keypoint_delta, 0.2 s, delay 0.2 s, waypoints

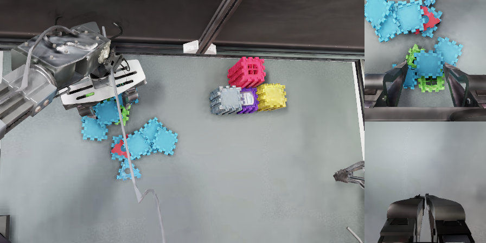R 448 608 10, -43 90 6, 90 43 6, 0. L -13 664 149, 10 98 -19, -93 2 -37, 55. Camera 713, 20 96 17, 98 -20 0

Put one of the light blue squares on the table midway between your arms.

R500501500500500500500500500 L499504500499499498499501499
